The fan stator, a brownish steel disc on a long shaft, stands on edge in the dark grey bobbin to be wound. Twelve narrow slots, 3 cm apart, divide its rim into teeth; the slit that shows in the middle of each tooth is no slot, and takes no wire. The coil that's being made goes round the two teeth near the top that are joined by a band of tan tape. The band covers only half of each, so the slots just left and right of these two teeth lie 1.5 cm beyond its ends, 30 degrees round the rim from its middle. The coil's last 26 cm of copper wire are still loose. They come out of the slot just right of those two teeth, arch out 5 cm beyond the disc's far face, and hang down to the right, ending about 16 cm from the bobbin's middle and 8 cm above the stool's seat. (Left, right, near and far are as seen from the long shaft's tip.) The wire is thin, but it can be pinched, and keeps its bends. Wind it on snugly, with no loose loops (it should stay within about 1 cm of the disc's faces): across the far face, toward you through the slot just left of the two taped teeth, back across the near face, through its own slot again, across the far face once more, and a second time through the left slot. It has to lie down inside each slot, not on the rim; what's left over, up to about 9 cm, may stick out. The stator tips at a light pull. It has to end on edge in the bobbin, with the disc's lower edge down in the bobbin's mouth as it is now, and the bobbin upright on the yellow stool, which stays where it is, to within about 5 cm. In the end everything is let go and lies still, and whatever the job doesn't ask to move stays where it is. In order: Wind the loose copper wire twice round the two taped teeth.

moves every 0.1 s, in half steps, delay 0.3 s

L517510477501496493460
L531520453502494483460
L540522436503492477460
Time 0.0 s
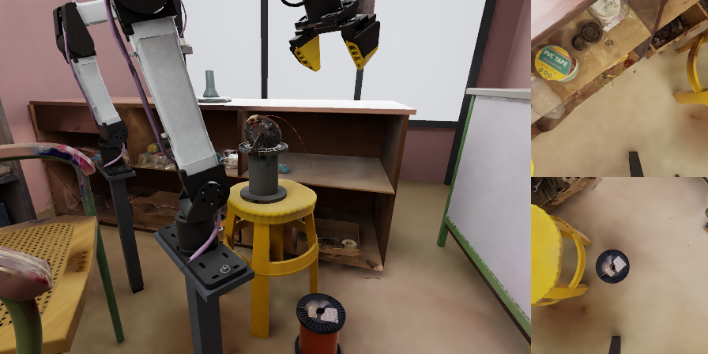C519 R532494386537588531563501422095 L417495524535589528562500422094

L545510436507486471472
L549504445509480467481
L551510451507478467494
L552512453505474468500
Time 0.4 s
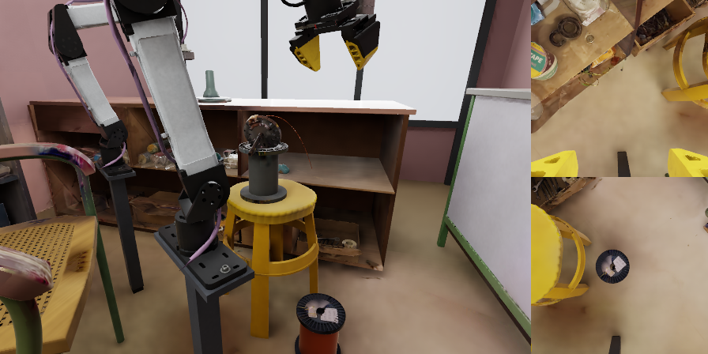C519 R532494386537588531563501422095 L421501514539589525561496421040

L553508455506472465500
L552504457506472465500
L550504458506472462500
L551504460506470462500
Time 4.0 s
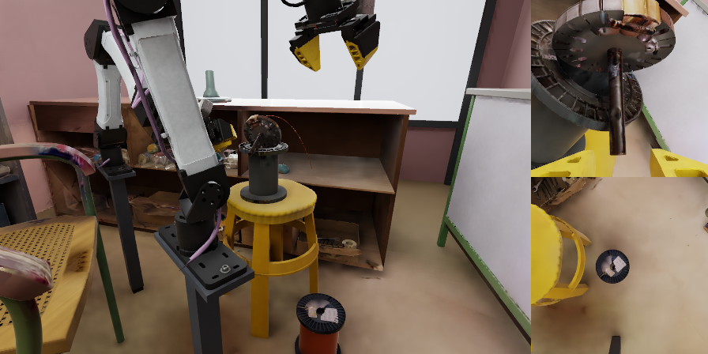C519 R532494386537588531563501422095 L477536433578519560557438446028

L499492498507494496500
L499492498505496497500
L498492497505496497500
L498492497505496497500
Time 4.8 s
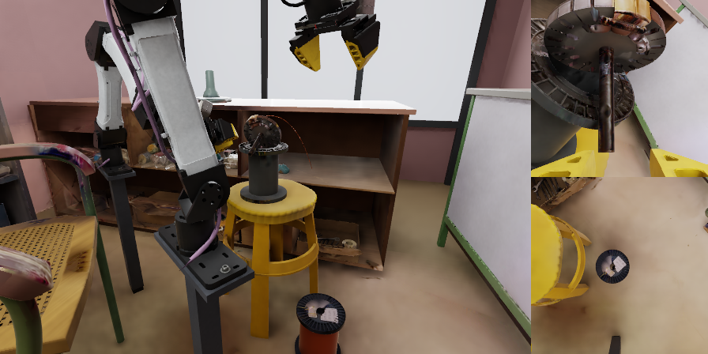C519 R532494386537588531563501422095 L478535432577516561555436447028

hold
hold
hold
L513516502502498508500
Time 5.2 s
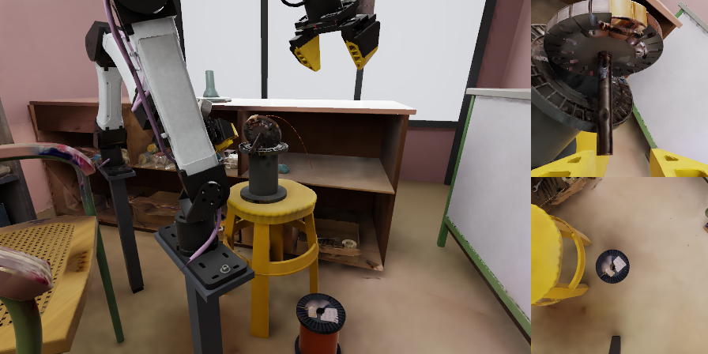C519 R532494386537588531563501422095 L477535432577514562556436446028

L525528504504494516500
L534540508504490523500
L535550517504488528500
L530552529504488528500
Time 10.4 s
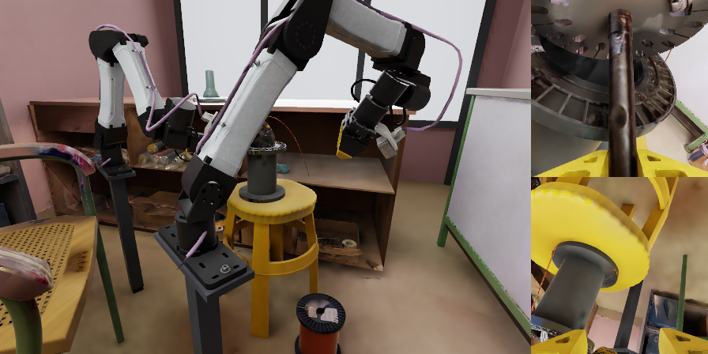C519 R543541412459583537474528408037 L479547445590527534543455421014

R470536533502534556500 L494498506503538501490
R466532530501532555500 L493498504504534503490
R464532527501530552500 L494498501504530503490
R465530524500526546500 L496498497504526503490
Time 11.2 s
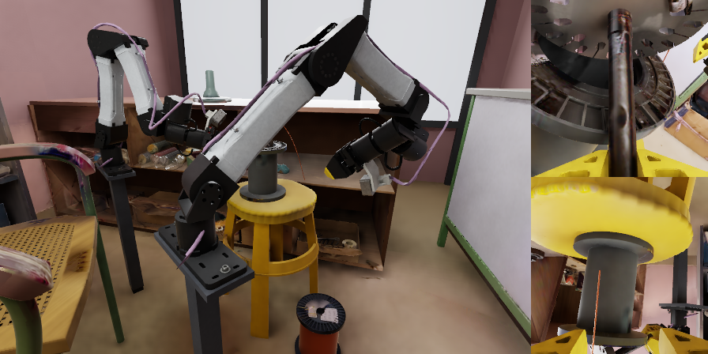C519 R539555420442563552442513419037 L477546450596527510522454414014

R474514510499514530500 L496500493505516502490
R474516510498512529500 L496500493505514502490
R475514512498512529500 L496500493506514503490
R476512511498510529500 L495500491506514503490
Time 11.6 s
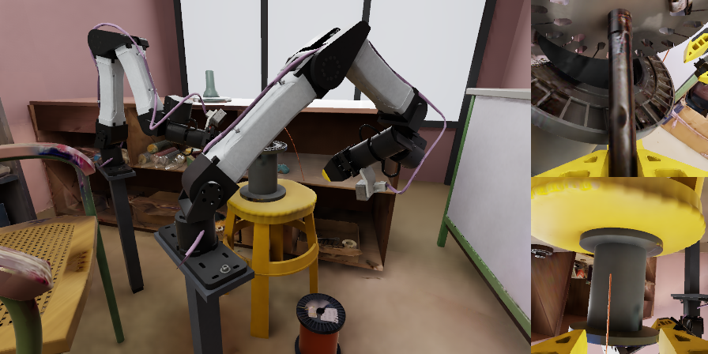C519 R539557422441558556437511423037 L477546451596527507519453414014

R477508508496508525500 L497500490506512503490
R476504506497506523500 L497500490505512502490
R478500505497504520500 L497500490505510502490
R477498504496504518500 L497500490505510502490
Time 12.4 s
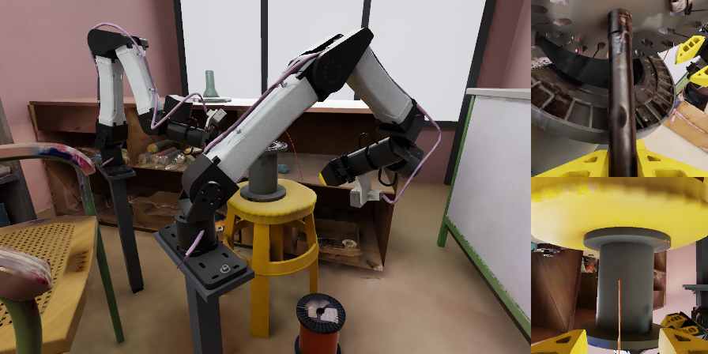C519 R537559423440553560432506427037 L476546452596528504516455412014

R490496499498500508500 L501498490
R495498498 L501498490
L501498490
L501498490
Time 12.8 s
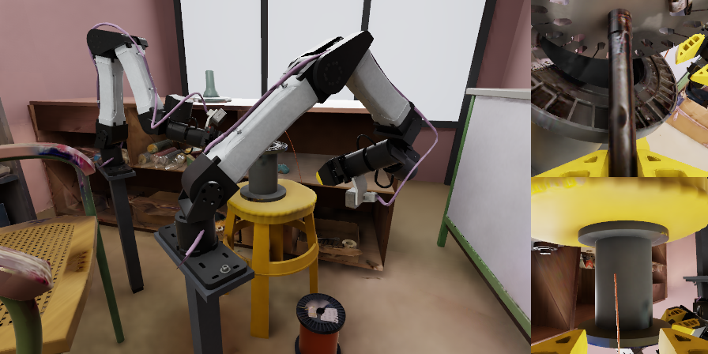C519 R535559424438550560432502427037 L476546452596529503516457411014

L501498490
L501498490
L501498490
L501498490
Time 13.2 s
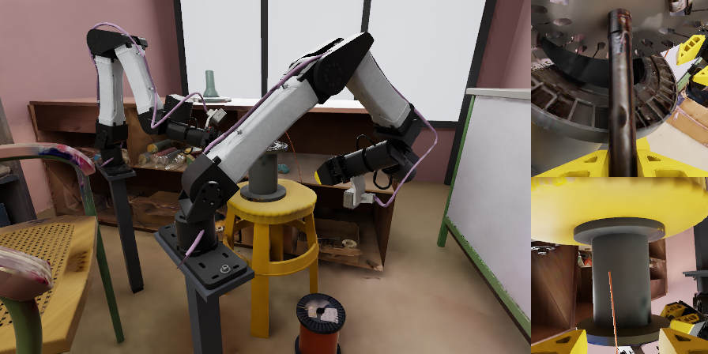C519 R534559424436549559431499427037 L476546452596529503516457411014

L501498490
L501498493
L501498493
L501500493
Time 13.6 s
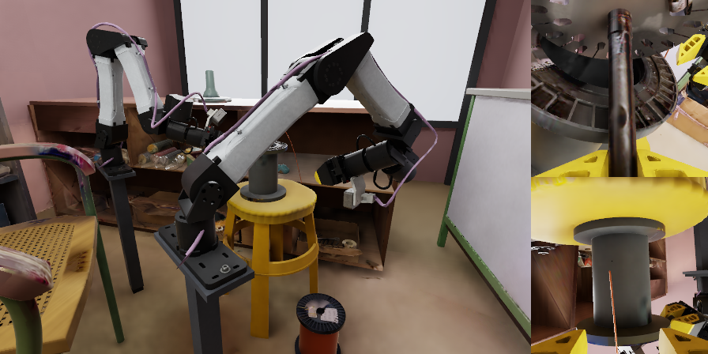C519 R535559424436549559431499427037 L476546452596529503516457411014

L501500493
L501498493
L501500493
L501498493
R495504507 L500500496499504498517
R489506513 L500500500499504498517
R484510520 L500498500498502497515
R481512524 L503490526501488493500
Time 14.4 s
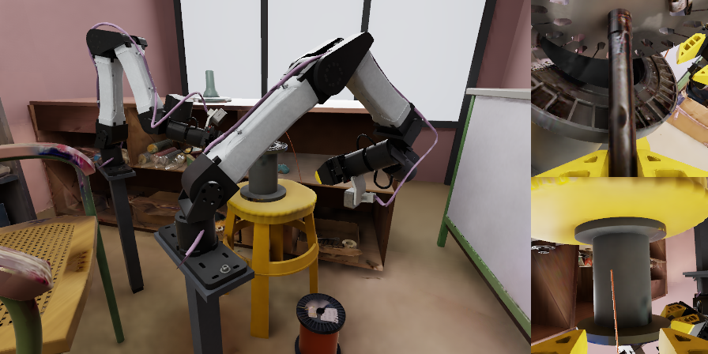C519 R535559424437549560432500427037 L476546452596529503516457411014

R481510524 L508486539513474490500
R485506527501506502500 L510486543526464490500
R487502526501506502500 L512482546539456488500
R488498527502506499500 L514480554545450486500
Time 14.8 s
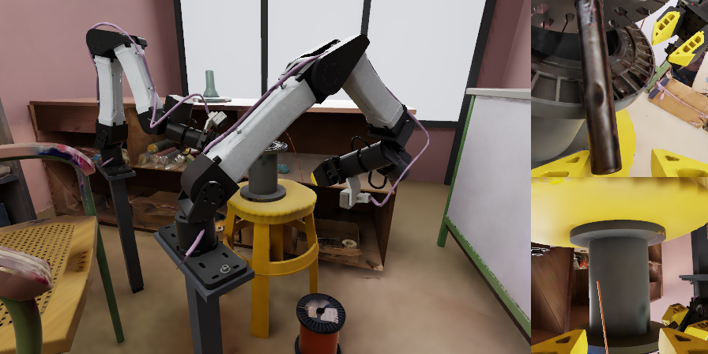C519 R532561427435550558434500425037 L475549447594533493508455411029

R488498527502506499500 L514474563549446484500
R488496527502506499500 L511470569550444483500
R491492528503508498500 L510468572552444482500
R492490527503508498500 L510464575552444482500
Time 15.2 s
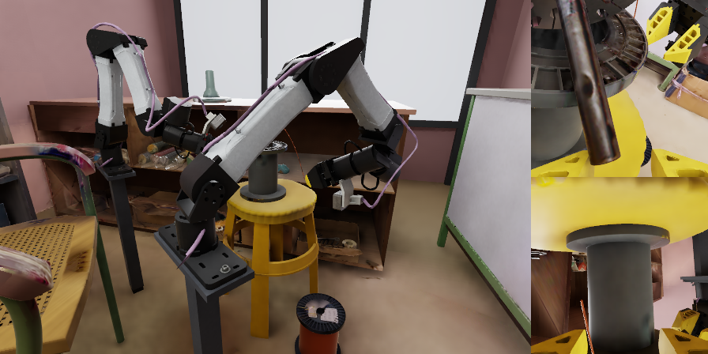C519 R529564430435550557434499425037 L475550443594534501512469406030

R492488523505506497500 L507462574552444482500
R497484523506506494500 L506458572551444481500
R496482521506506494500 L503456571551446481500
R497482520504506495500 L502454570551446481500
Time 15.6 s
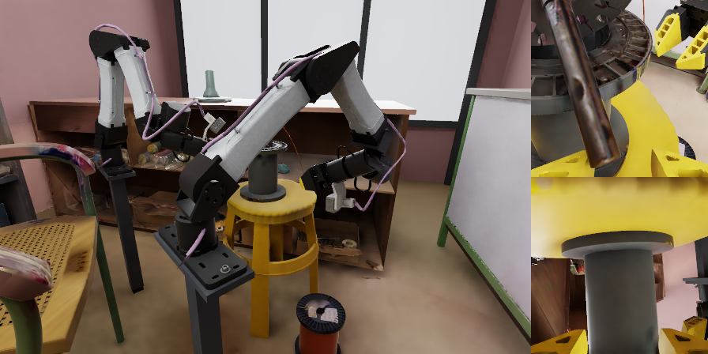C519 R526567433434550557433497426037 L476551443594531514518489402030

R497480520506506494500 L501452568549448482500
R497480520506506494500 L498452565548448483500
R499478514507506496500 L496452562533454482500
R500476516507504496500 L493452561531454482500
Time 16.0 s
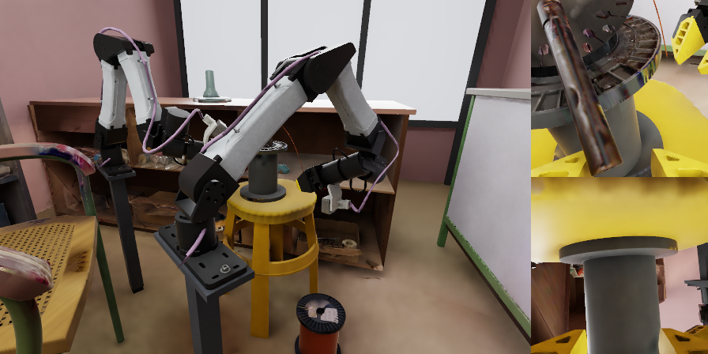C519 R523569435434550557433496426037 L477552445592524531527517405030

R501476518507504496500 L492454559532454484500
R500476516507504496500 L491460558526456485500
R500476512505504497500 L487466555517460486500
R502476508505504497500 L484466554507464484500
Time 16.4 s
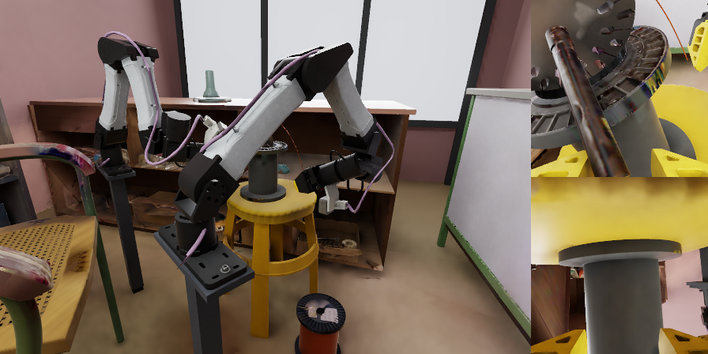C519 R522570437435550557433497426037 L479550446590515540533536413030

R506474506505504497500 L485468552500466484500
R506474506505504497500 L485474552498468485500
R506474506505504497500 L485478552497468486500
R505476504504504495500 L484484553498468488500
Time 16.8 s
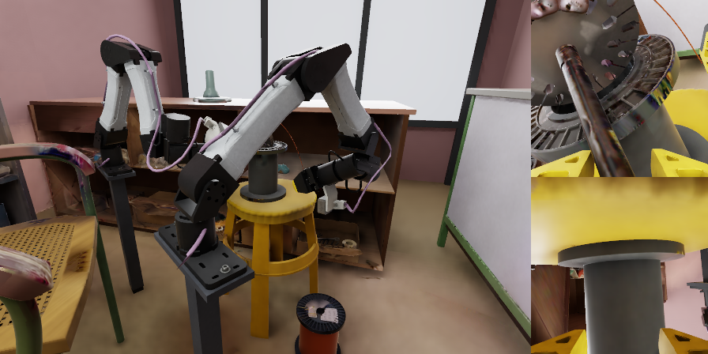C519 R522570438435550557433497426037 L479548446589510545536545418030

R505482504505504497500 L482490546498472492500
R504492503 L484496541499474494500
L485496536498480497500
R499506498 L488496532499482498500
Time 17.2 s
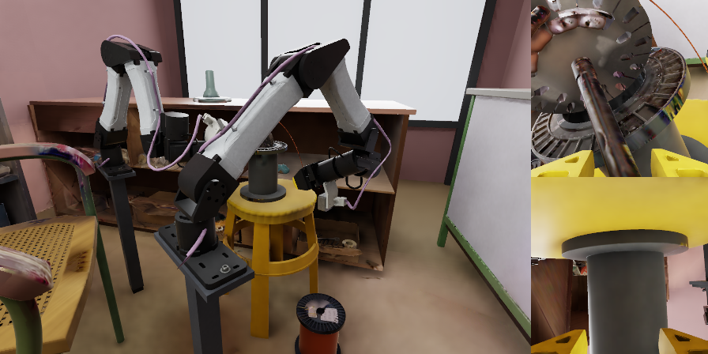C519 R522568438436550559432499427037 L479546447588506548541542419030

R499506498 L489498529499484498500
R499504498 L490498524500486500500
L493498516500490500500
L495498507
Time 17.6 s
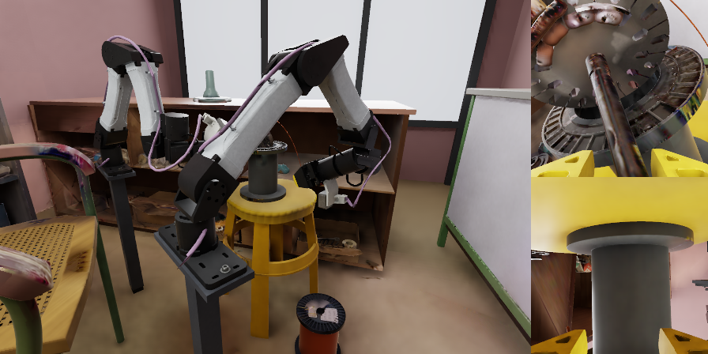C519 R522567439437549560431500427037 L479546449585505552546541421030

hold
L500500496
L502500495
L502500495
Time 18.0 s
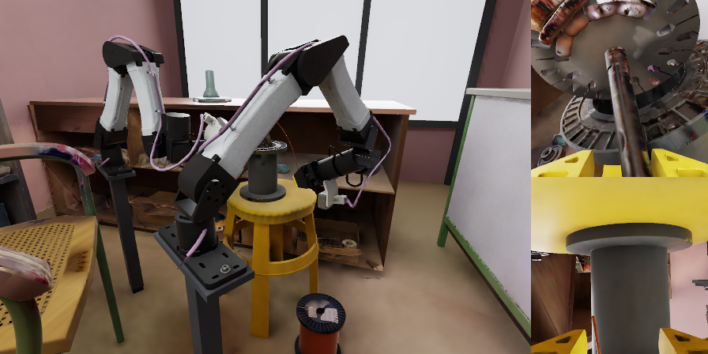C519 R522567439437549560431500427037 L477545452582504557551542425030

L502500495
L502500495
L502500495
L502498495
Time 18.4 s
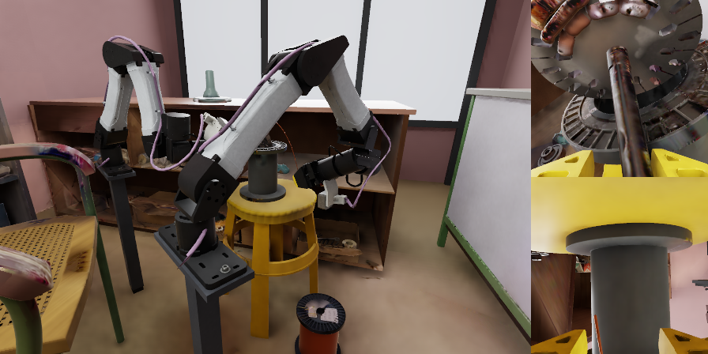C519 R522567439437549560431500427037 L477545453582504558551541425030

L502498495
L502496495
L502496495
L502496495
L502496495
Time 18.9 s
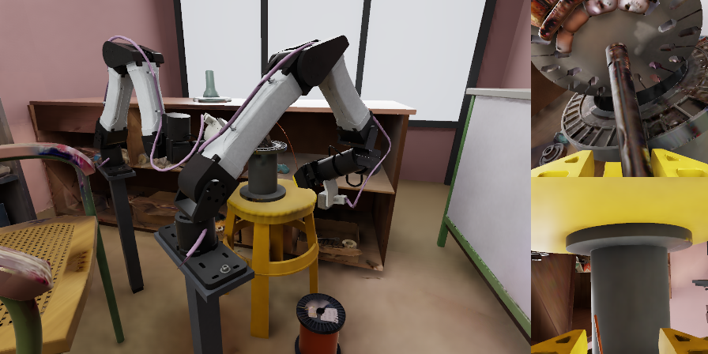C519 R522567439437549560431500427037 L477546453581505558551542425030

L502496495
L502498495
hold
hold
hold
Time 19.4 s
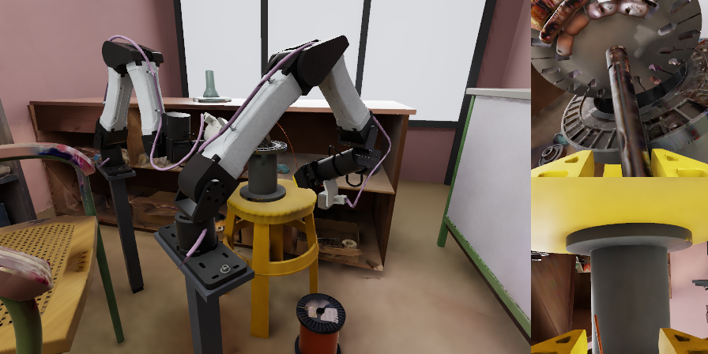C519 R522567439437549560431500427037 L477545453582505558551542425030

L497504502499500498495
L493506504501498497495
L491506505501498497490
L490506506500496496493
L487508505502496495490
L487510505502496495493
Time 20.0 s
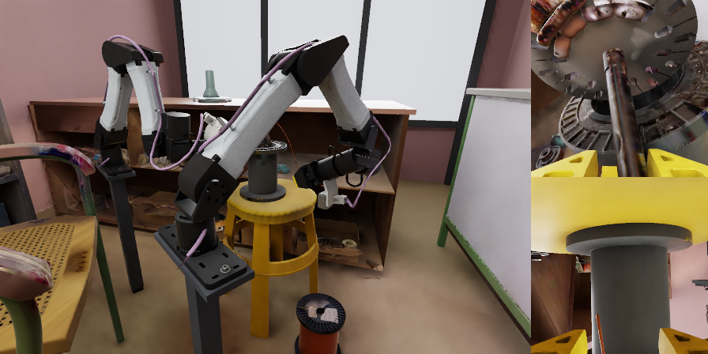C519 R522567439437549560431500427036 L478545452582504556550541424024

L487514505503496496483
L490514506502496499486
L490514506503496501487
L490514506503496501487
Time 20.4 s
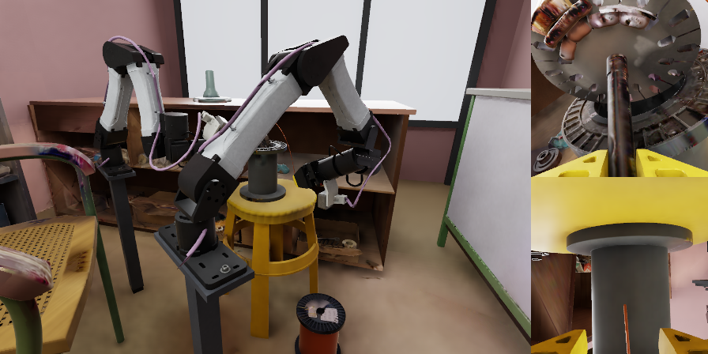C519 R522567439437549560431500427036 L477544452583502556551539423014

L490514506
L491514505
L493512504502496503490
L493512504503496505490
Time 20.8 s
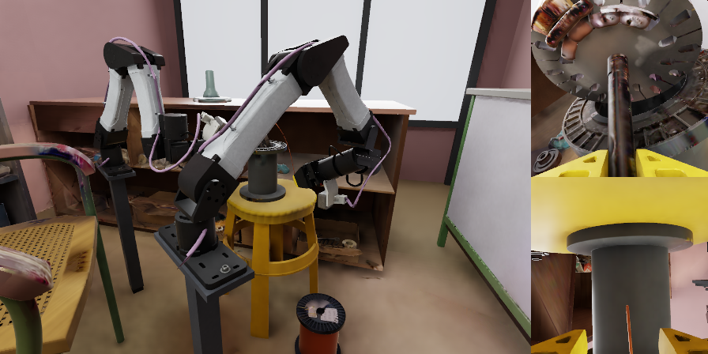C519 R522567439437549560431500427036 L477544452583501556551538423014

L493510504503496505490
L493510504503496505490
L495510503503496505490
L495510503503498505490
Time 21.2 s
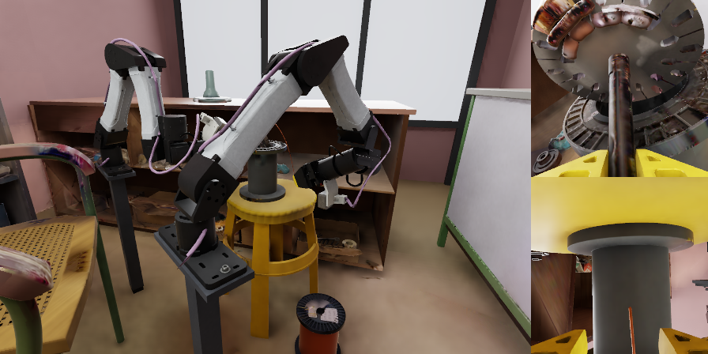C519 R522567439437549560431500427036 L477545452583500556552538423014

L497510502
L497510502
L497510502
R494502501504498503488 L497510504
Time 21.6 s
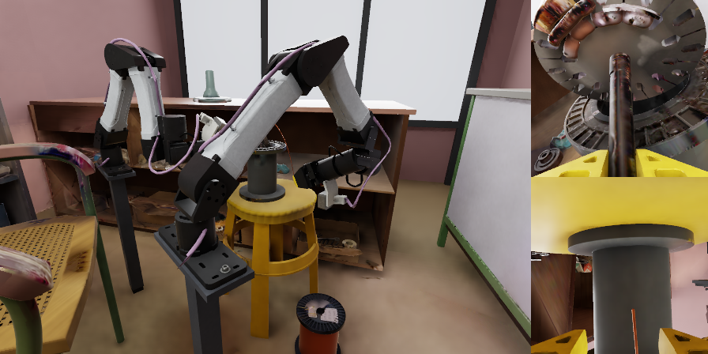C519 R522567439437549560431500427036 L476545452582500557553537424014

R489504504509498504488 L497510504
R487506505512498505493 L497510504
R482506505516498505500 L497510504
R481506506519496505500 L497510504
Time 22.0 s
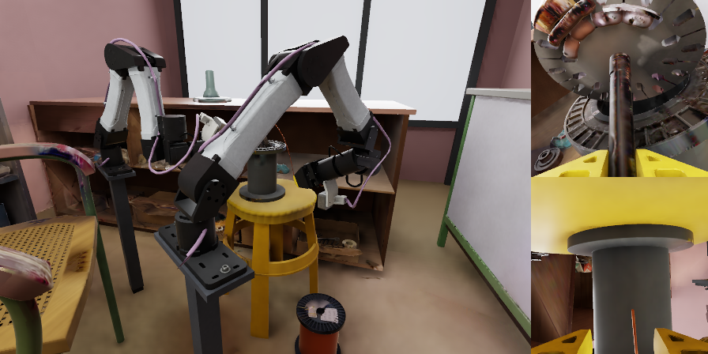C519 R522567439437549560431500427028 L476545452582500557553537424014

R478508505521496504500 L497510504
R482506505516496505500 L497510504
R487502505513498502500 L497510504
R490500506509498500500 L497510504
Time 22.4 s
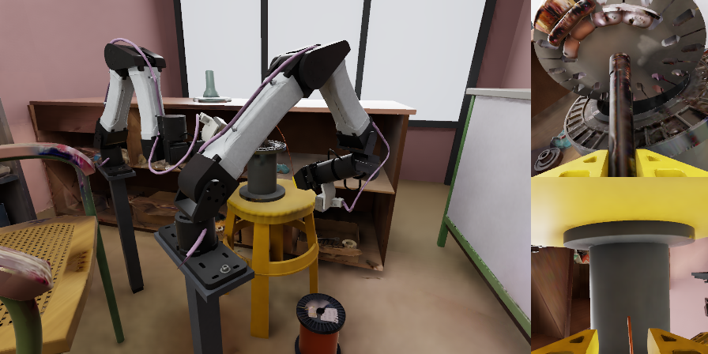C519 R521568439435544562431501427025 L476545452582500557553537424014

R490500503506498499500 L497510504
R490502503506498499500 L497510504
R490502503 L497510504
R492500502 L497510504
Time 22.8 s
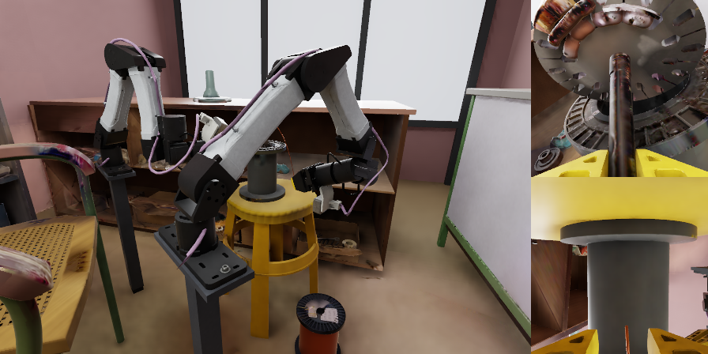C519 R520568440434540564432503427025 L476545452582500557553537424014

L497510504
L497510504
L497510504
L497510504
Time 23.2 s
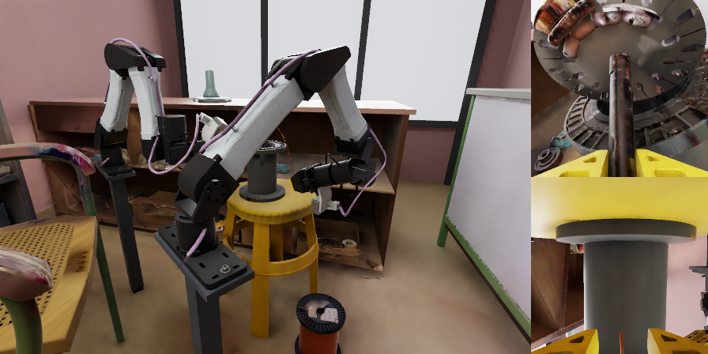C519 R518569440434539564432504427025 L476545452582500557553537424014

R502498499499500498475 L497510504
R502498499499500498475 L497510502
R502498499499500498491 L497510504
L497510504
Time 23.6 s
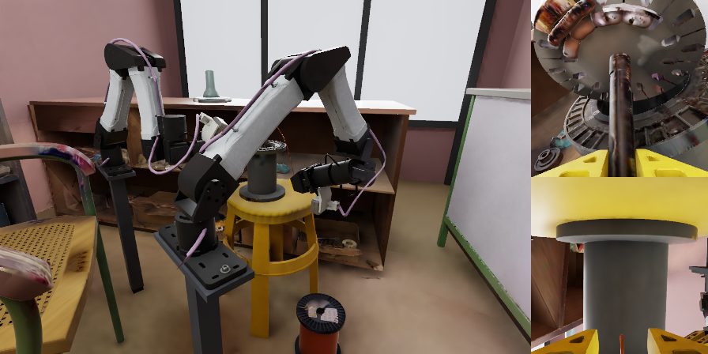C519 R518569440434538564432505427017 L476545452582500557553537424014

L497510504
L497510504
R520476491501500486500 L499506503502500503490
R539456480504502470500 L501504502500500500490
R541450479505502468500 L501502502
R555436476506502458500
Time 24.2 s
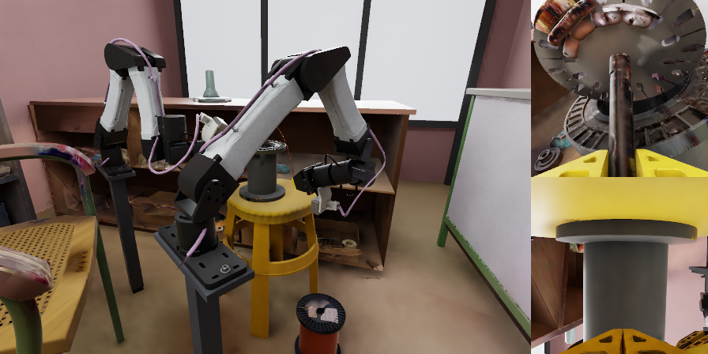C519 R518569440434538564432505427000 L476545452582500557553537424014

R563438474506502453500
R550454475503500460500
R553452473502500458500
R558446472502500453500
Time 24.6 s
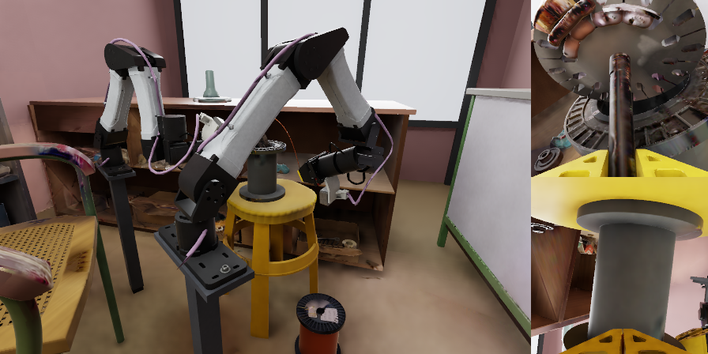C519 R524561438440545566433517428000 L476545452582500557553537424014

R551452476502500458500
R557440480503502452500
R564432483505502447500
R553444489505502456500
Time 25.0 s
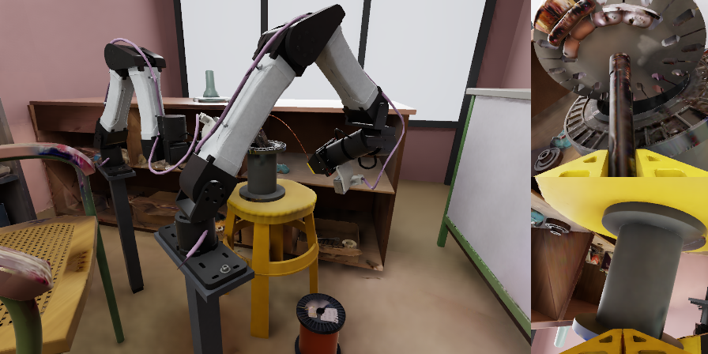C519 R530555434449553568436530429000 L476545452582500557553537424014

R557438496507502450500
R557436503507502446500
R560428513506504437500
R559420520508504432500
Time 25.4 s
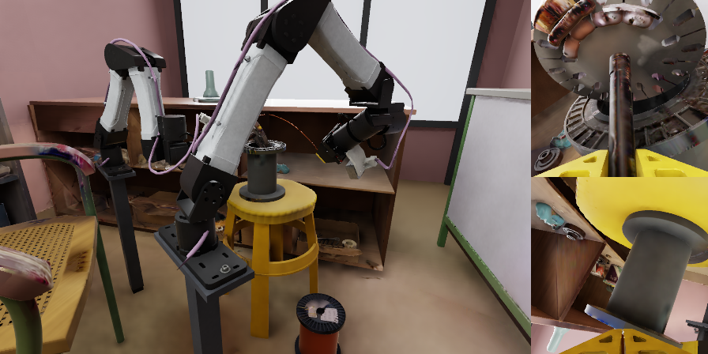C519 R536547432460560569442542430000 L476545452582500557553537424014

R557420528509506431500
R548426537509506433500
R543434545508508436500
R542434547508508436500
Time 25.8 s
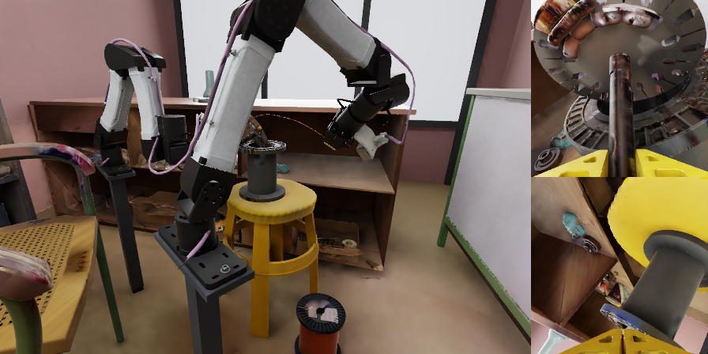C519 R541537432476566572454558432000 L476545452582500557553537424014

R541432553509508433500
R540430556510510432500
R538430559507500434500
R536430560503492436500
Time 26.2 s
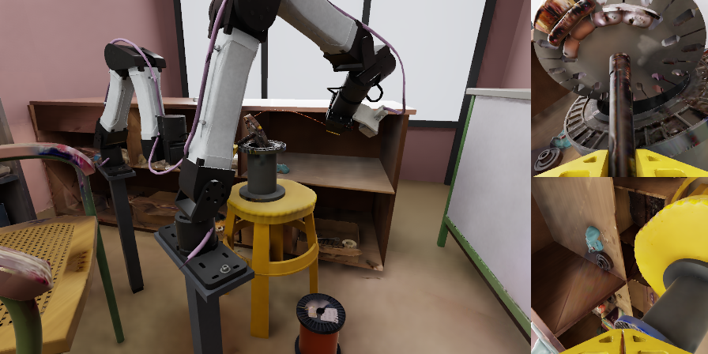C519 R544530439493568573473569434000 L476545452582500557553537424014

R535430563499484436500
R533432568498478435500
R525452570493476438500
R518472570488476442500
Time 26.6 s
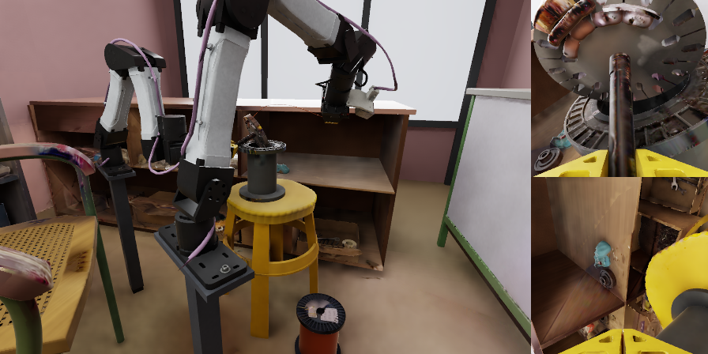C519 R544523447507567574494574433000 L476545452582500557553537424014

R514480570487476443500
R514476570487476443500
R511472569488476441500
R509472570488476441500
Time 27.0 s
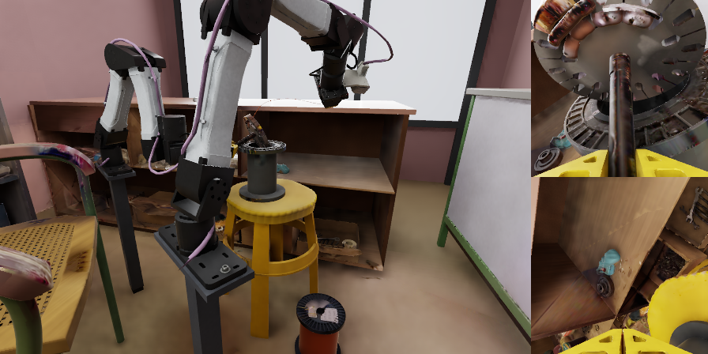C519 R544515457512565575520573434000 L476545452582500557553537424014

R505476571490476441500
R501480572490476441500
R494486576491476443500
R488486582494476444500
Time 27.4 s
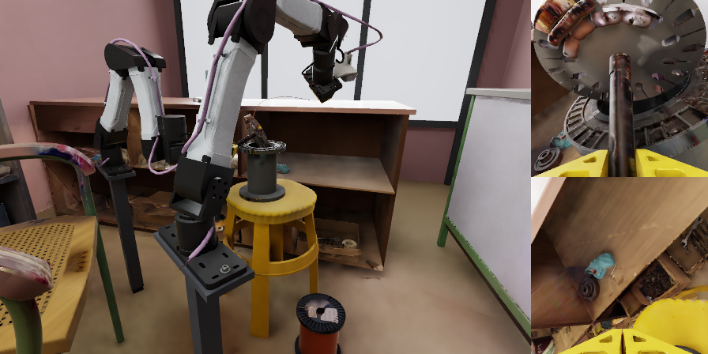C519 R541512469516566573550559436000 L476545452582500557553537424014

R498486565498484455500
R493490566498486455500
R491488569500484454500
R497486564503488460500
